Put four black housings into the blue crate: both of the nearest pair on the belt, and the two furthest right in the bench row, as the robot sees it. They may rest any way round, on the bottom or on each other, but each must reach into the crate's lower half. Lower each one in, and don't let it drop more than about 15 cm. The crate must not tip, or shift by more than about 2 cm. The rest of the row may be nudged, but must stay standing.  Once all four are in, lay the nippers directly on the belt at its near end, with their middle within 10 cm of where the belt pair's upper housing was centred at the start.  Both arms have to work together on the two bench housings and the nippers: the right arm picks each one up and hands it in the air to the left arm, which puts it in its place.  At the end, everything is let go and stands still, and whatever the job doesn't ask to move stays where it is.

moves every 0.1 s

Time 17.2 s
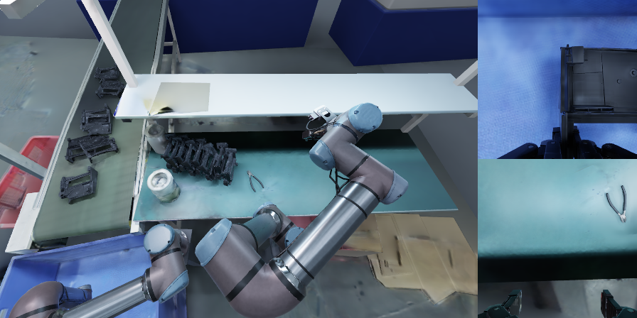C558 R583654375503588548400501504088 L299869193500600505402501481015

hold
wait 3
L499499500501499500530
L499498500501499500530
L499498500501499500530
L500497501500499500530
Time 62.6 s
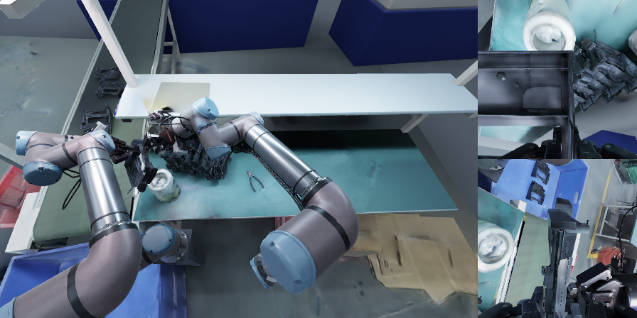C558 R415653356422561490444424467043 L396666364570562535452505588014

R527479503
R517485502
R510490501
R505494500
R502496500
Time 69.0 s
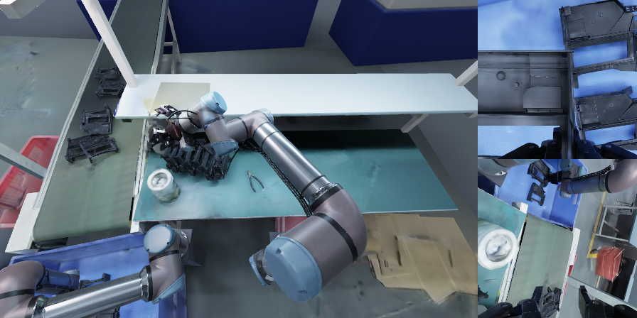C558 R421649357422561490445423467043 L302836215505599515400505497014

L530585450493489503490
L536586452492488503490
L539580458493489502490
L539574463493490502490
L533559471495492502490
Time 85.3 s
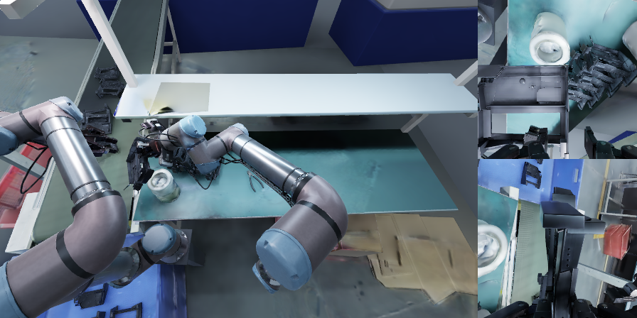C558 R403662355421561503440424477018 L382653361573565522468504595045

R499501499
hold
hold
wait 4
L509507505
L530525513500499499500
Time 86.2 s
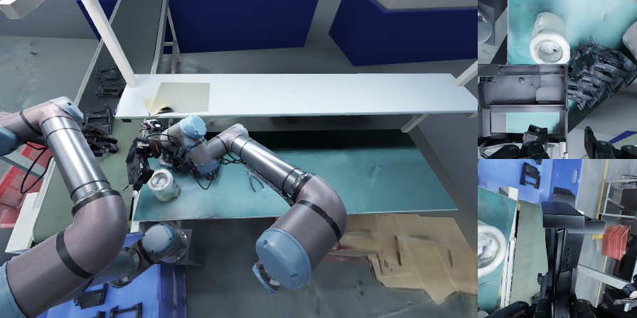C558 R403662355421561503440423477018 L383654361573565522468504595045

L551542518501498497500
L557546517501498497500
L547537512501499497500
L532524507
L518513503
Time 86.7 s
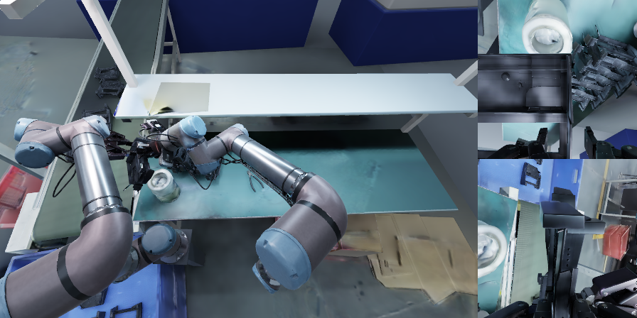C558 R403663355421561503440423477018 L396665365574563523467505594045

L509506501
L504502501
L502501500
hold
hold
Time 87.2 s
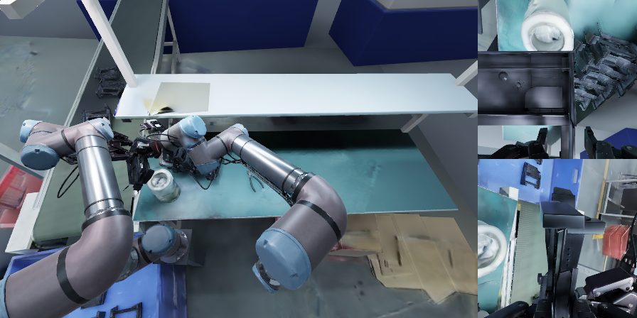C558 R403662355421561503440423477018 L398666366575562523467505594045

hold
L500499500500500500460
L500499500500500500460
L500499500500500500460
hold
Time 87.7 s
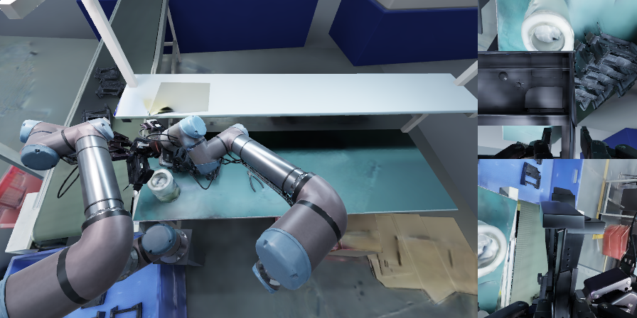C558 R403662355421561503440423477018 L398666366575562523467505594036

L500499500500500500464
L500499500500500500478
L500500500500500500486
L500500500500500500486
L500500500500500500486
hold
R501501501500501499525
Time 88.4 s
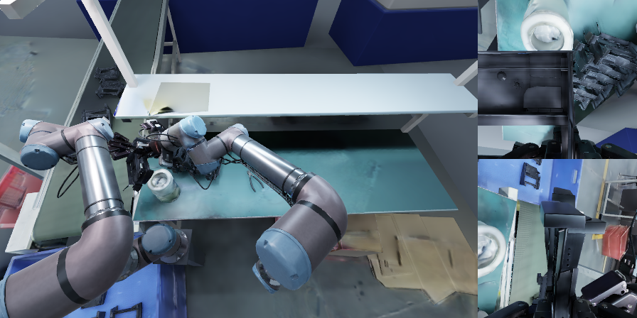C558 R403662355421561503440423477018 L398666366575562523467504594014

R501500501500501499525
R501500501500501499525
R502500501500501500525
R509493499500500500515
R517487499
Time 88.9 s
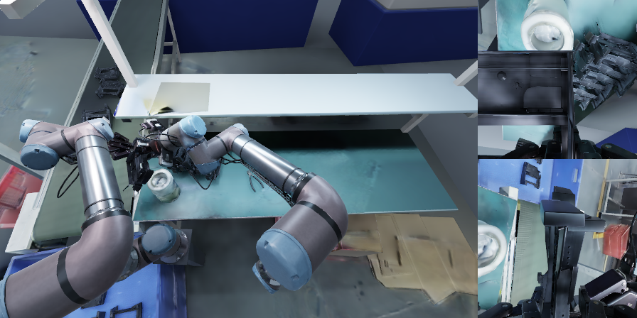C558 R404661355421561503440423477043 L398666366575562523467504594014

R532477498
R544468498
R546466498500500500540
R544467498500500500540
R536474498500500500540
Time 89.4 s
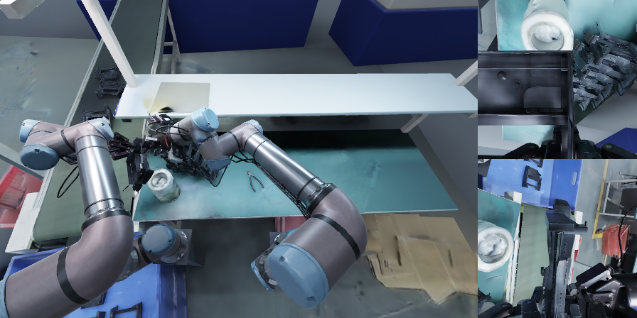C558 R414653355421561503440423477043 L398666366575562523467504594014

R528480498500500500540
R518488499500500500531
R511493499500500500517
R506497499500500500505
R503500499500500500505
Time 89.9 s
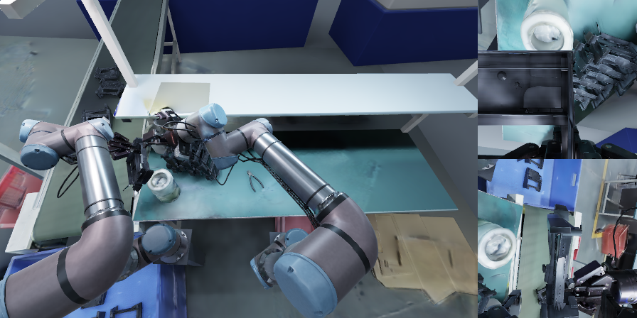C558 R421648354421561504440423477088 L398666366575562523467504594014

hold
hold
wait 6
L495503498499498501490
L480513493498495502490
L458527485496489505490
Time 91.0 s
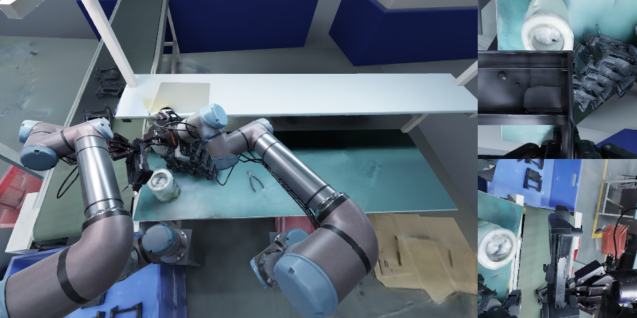C558 R421649354421561504440423477088 L396667365574563524465505594014

L432544472494482508490
L409561455491475511490
L423552460492479510490
L412561442489474511490
L405570422487470512490
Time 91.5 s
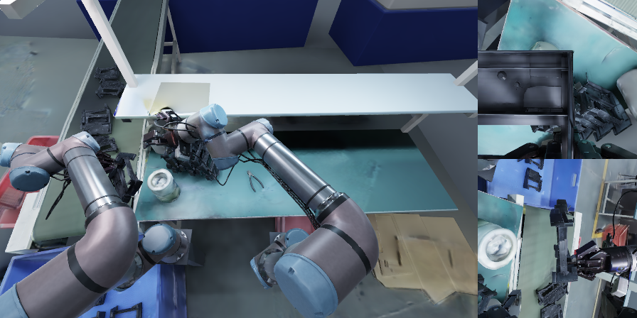C558 R421649354421561504440423477088 L373682354561572533445507584013

L423557433489475509490
L418566412486471510490
L441548431490479507490
L438557410487474508490
L439563389484470508490
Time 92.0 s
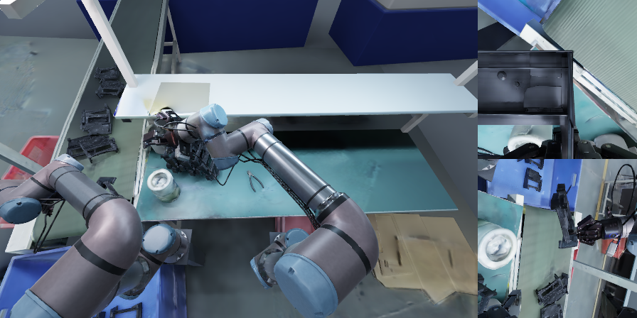C558 R421649354421561504440423477088 L350700331543582538424510564013

L453552407487475507490
L457556392485472506490
L467555387485471506490
L477542410488477504490
L484541409488478503490
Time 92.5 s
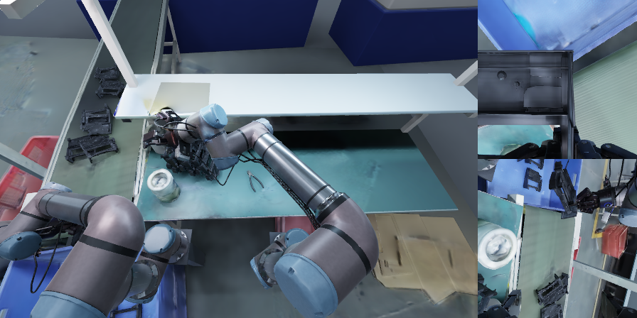C558 R421649354421561504440423477088 L337716300527590535409512539013

L491535419489480503490
L495528433491484502490
L498520453494489501490
L499512471496493501490
L500507485498496500490
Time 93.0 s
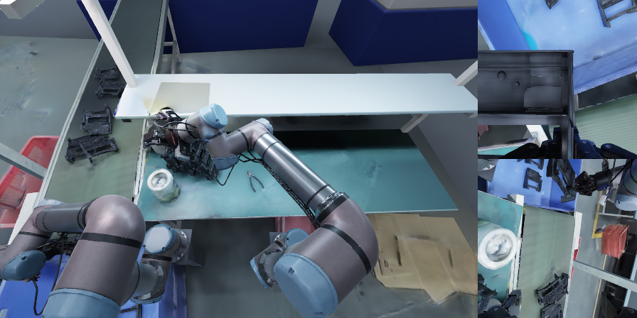C558 R421649354421561504440423477088 L335724282520593531404513524013

L500503493
L500502497
hold
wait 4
L498501500
L490506498
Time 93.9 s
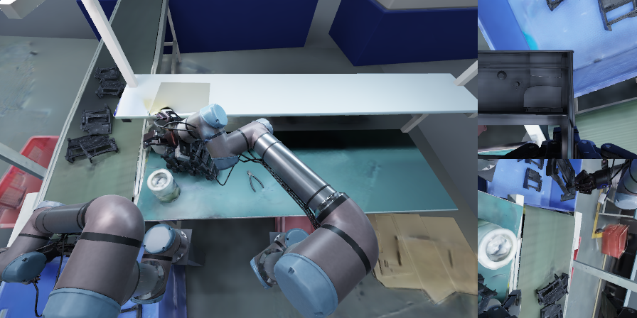C558 R421649354421561504440423477088 L335725281520593530403513522013

L479515496499499501490
L465526493499497502490
L451539489498496502490
L440553485497494502490
L430569481496493503490
